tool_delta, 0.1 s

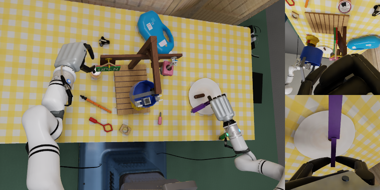R 593 906 71, 16 91 37, -59 -22 78, 7, tips -7 84 130, -5 116 136, -14 89 85, -32 88 81, -51 93 79. L 7 723 185, 72 69 -2, -8 12 99, 22, tips 13 73 133, 16 119 139, 20 86 84, 37 87 77, 56 94 73. Camera 1032, 25 96 10, 97 -25 0

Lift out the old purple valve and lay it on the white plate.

R483485525508507506493i500500500 L500500500500500500506t500500500i500500500
